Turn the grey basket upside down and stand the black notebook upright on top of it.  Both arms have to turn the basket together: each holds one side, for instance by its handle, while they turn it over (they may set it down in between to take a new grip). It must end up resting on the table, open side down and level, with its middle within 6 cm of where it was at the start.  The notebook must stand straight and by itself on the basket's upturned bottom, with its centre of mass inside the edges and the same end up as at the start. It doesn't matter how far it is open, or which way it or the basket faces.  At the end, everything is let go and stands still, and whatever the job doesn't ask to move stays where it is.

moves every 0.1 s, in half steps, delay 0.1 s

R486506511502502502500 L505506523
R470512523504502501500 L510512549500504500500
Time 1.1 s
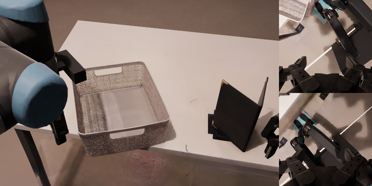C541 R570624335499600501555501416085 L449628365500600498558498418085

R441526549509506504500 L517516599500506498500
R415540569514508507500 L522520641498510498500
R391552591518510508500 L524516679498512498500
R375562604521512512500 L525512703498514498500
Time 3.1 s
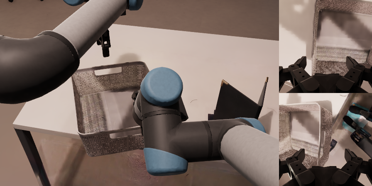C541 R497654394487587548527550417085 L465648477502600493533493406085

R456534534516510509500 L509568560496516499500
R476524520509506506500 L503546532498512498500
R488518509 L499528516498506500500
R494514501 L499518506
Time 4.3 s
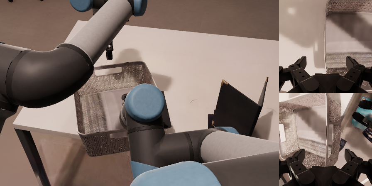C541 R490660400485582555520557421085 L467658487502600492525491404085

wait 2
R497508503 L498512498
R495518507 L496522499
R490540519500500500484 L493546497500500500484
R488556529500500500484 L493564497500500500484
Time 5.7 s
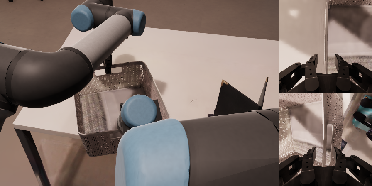C541 R487673406486582555521557421035 L466674486502600491525491404032

R499500504500500500469 L502496502502502498475
R499498504500500500482 L502494502502502500486
R500500502500500500487 L500492502502500500493
R500500502500500500488 L500492502502500500493
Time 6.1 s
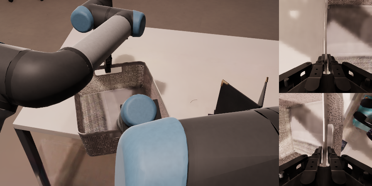C541 R487673407486582555521557421013 L466675486502600491525491404007

R500500502500502500488 L500494502500500500493
L500494502
hold
hold
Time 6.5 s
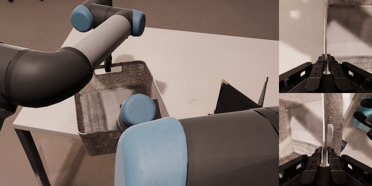C541 R487673407486582555520557420012 L466674486502600491525491404007

hold
L500504498
L500506498
L500506498
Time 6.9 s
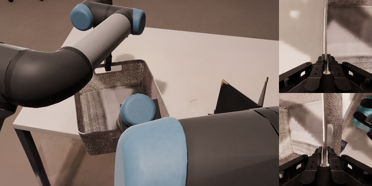C541 R487673407486582555520557420012 L466673486502600491525491404007

L500506498
R502480498504496499490 L497486497500498498493
R503460497505494497490 L492466493499496496493
R512428491519482492490 L475434479493486485493
R522400487532470487490 L458404466488478474493
R529390484545456482490 L442394449483472461493
R535388480555446480490 L431392437478468454493
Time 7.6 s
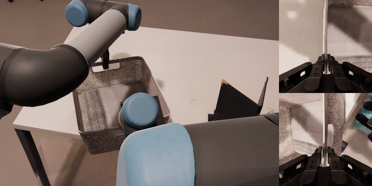C541 R488668406485580559527560425013 L464668484508599489529487405007

R534398476559438479490 L427402426475470448493
R531408475563434478490 L423414418470474445493
R527418472563432478490 L424426412468482444493
R520426471563430478490 L423434406463492442493
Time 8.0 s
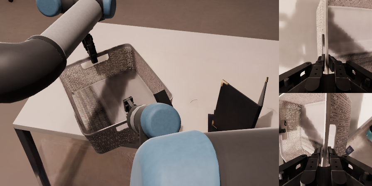C541 R492658404475567570547571448014 L455657476529594481536471411007

R513436466562428476490 L424444402463506440493
R509444463561428477490 L423450400462518438493
R502456461560430475490 L423458400468532435493
R499466459558430473490 L424468402472542434493
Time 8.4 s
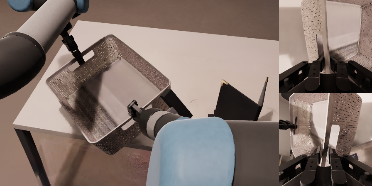C541 R494651401459552575564575483016 L446651464550580465525449418008

R498480462555432470490 L427480405483550432493
R498492462555434468490 L427488409494554432493
R503502467554438464490 L429496415508554431494
R507508468555440462490 L433502418518554429495
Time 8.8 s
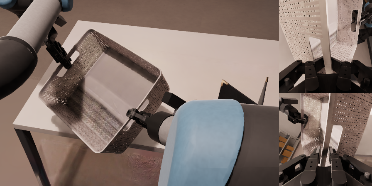C541 R493647397443541571572566520017 L439649451560560447492438422005

R511514475557442459490 L439508425530548430494
R513518483556444457490 L446514428536542429493
R500500500500500500490 L500500500500500500493
R500500500500500500490 L500500500500500500494
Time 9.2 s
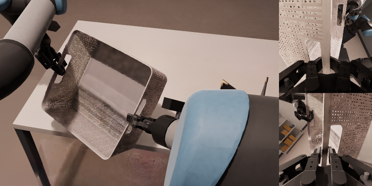C541 R493648395436537568574556538016 L435649446562551441473443422007

L503494503
R500496500497504503490 L503496505497496505494
L503496503
R500496500
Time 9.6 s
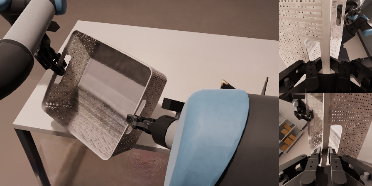C541 R493648395436538567573557537016 L435649446562551441473443423006

R500496500
R500494500
R500494500
R500500500 L500506500
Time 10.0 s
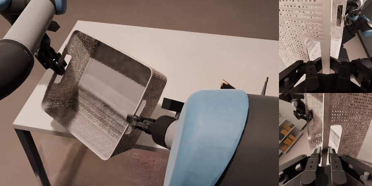C541 R493649395437538567574557537015 L435649446562551441474442423006

R500506500 L500512500
R500518500 L500524500
R500530500 L500532500
R500538500 L500538500
R500544500 L500542500
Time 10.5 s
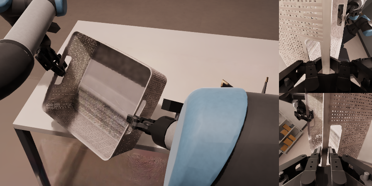C541 R493650395437538568574556537015 L435651446562551441474442423006

R498542500 L500538498
R498538500 L500534498
R498530498 L500526498
R498524498 L500520498
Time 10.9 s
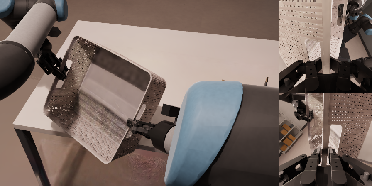C541 R493654395437537568574556537015 L435655446562551441474443422006

R500518498 L500514498500502500520
R500514498 L500510498500502500520
R500512498 L500508498500502500520
R500510498 L500506498500500500520
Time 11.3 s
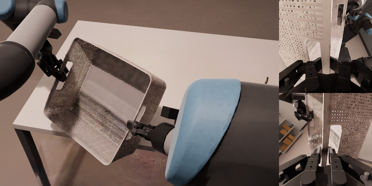C541 R493655396437537568574556537015 L435656446562552441474443422011

R500508498 L500504498500500500510
R500506498
R500504498
R500502500
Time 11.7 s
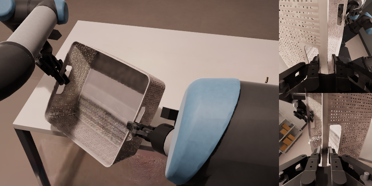C541 R493656395437538568574556537015 L435657446562552441474443422026

R500502500
L500496500
L500496500
L500496500
L500496500
L500496500
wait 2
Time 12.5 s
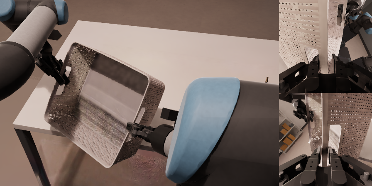C541 R493656395437538568574557537015 L435657446562552441474443422026

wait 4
L497500503
L493500504
L485498507
L480498510
L476500511
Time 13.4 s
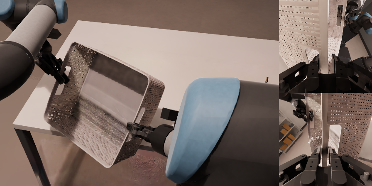C541 R493656395437538568574557537015 L435656446562552441474443422026

L474500512
L476502511
L479504508
L485506507498500500492
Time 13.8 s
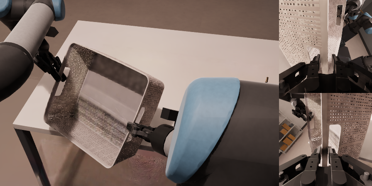C541 R493656395437538568574557537015 L432655447562552441474443422026

L489510506498500500492
L493512508498500500475
L495514507498500500475
L497512507498502500482
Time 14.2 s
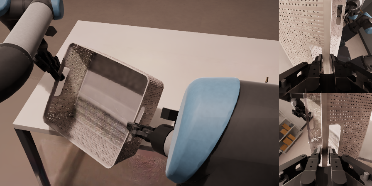C541 R493656395437538568574557537015 L431655448562552441474443422018

L497510505500502500482
R496500501500500502514 L497510505500502500484
R495502503500500500508 L497510503500500500484
R493504506500500500508 L497510503500500500484
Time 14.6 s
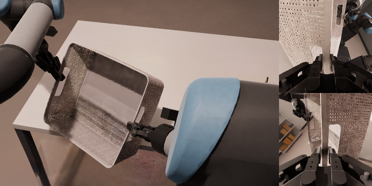C541 R493656395437538568574557537015 L431655449562551441474443422016

R491506506500500500508 L496510501
R493506506500500500505 L498510500
R495504503500500500494 L498508500
R494504501498500500477 L498508500
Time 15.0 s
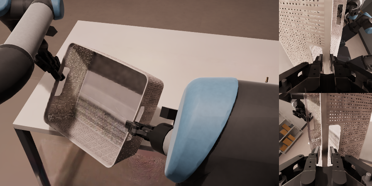C541 R492656396437537568574556537023 L431655449562552441474443422016

R496506499498498500477 L498508500
R496506499498498500478 L498508500
R498504498498498500480 L498508500
R498502498500500500485 L498508500
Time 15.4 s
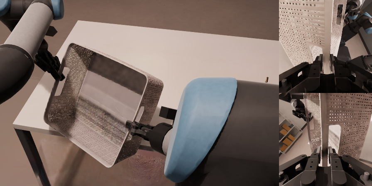C541 R492656397437538568574557537016 L431655449562552441474443422016

R498502498500500500484 L500508500
R500502498500500500484 L500508500
L500508500
L500508500
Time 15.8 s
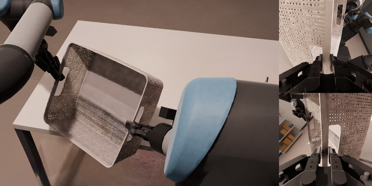C541 R492657397437538568574557537016 L430655449562552441474443422016

L500508500
L500508500
L500508500
L500508500
L500508500
L500508500
L500508500
L500508500
R502482498500496502490 L500488498
R501464496502494502490 L502466498500498500490
R501436485511478506490 L502436489506496499490
R501412475520464508490 L504410481512494497490
R499412467534454505490 L503404475518500488490
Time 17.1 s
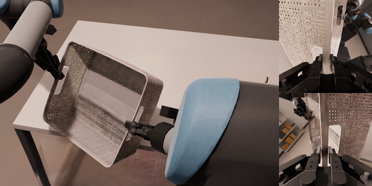C541 R491655395434537565571557540016 L431653448562552441474443422016

R498418464543446499490 L502410469524506479490
R497442466551450491490 L498436470530518467490
R496464470557456482490 L494460471534528458490
R495486478560464475490 L490484473537534451490
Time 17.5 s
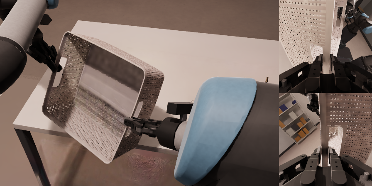C541 R491647391421528555561550562015 L431643445565552444468452418016

R497502484561470469490 L487502476540540447490
R498518490560476465490 L487518478541542444490
R501530496560480463490 L485530479543542444490
R506538501559480459490 L487538478545538443490
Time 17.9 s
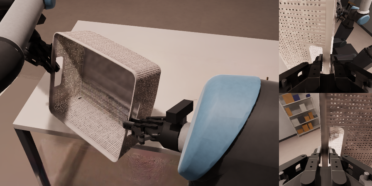C541 R490647389417524550555526579015 L430642442566547442447475419016

R509542504560480456490 L487544478547536443490
R517546511560480455490 L488550474547530443490
R523548513561480452490 L490554473549526443490
R531548520561478452490 L491554469549518443490
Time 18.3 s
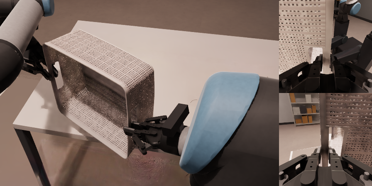C541 R491652389417527549550496586015 L428647440568543440433504426016

R538548525561478452490 L495550466549510443490
R546546531563476452490 L498546462547502441490
R553544538563474452490 L501544459544496439490
R558540543564474454490 L507542456544492437490
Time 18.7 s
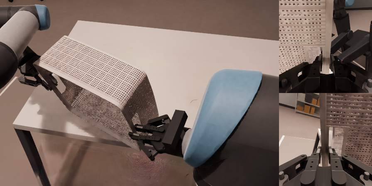C541 R495657391418530549538465586015 L427654436574537444433535434016

R563538548564472456490 L510540453544488436490
R567536553567472457490 L517538454544486436490
R569536557567472459490 L521536453543486434490
R571536563570472463490 L526536458545488435490
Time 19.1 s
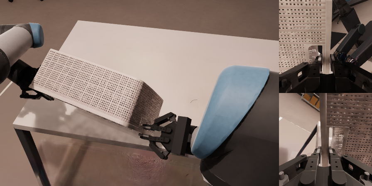C541 R501662396418533548519438576015 L428660431585525453449562441016

R571536567570472465490 L530536461548490437490
R570536571571472467490 L535542470551496440490
R569538575571472469490 L538546478553500444490
R564540578571476470490 L541552501559508453490
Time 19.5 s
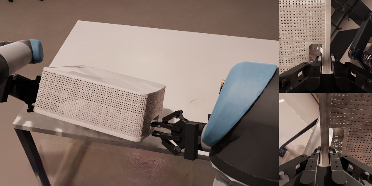C541 R509667403417531547500417556015 L432664426591510459470584454016

R558544580571478470490 L542558524563514462490
R543550577563484468490 L536562564563520480490
R529554569555490468490 L531566596563524497490
R511558559538498467490 L524568624560526512490
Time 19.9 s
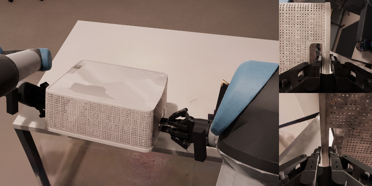C541 R515672412416528547485406530015 L436671429590506457484596478016

R496560550526504468490 L518570641556526521490
R482566541514508470490 L514576650551522528490
R473572534504512472490 L512580653547520531490
R469578527499512478490 L510586633538516527490
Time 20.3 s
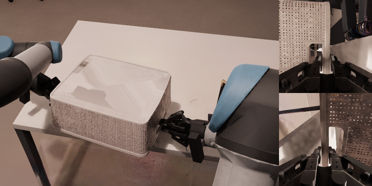C541 R515680418420533551473405518016 L439679444584522451476597503017

R470582521494512483490 L509588611534512524490
R479572515496510489490 L508578576522508516490
R486560511496508493490 L507566550514506509490
R493540508499506496490 L504544528508502507490
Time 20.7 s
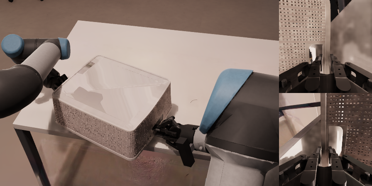C541 R511689420425539554467408521016 L440689458578538450467593518017

R497524507 L503528516
R499512506 L502516508
R501504506 L503508503
R501500506 L502504502
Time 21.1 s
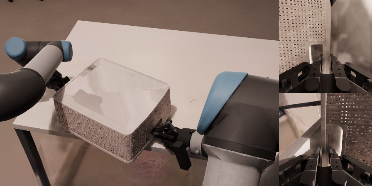C541 R510693421427540555466409522016 L440693460577540451465591521016

R503500503
R503498503
R503498503
hold
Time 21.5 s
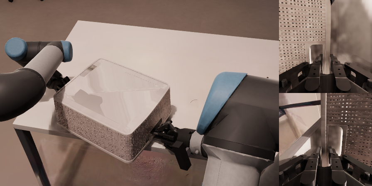C541 R510694421427540555466409522016 L440694461577541451465591521016

hold
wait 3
R500498500500498500514 L502498500500502498514
R500498498500498500510 L502498500500502498509
R500498498500498500510 L500498500500500498509
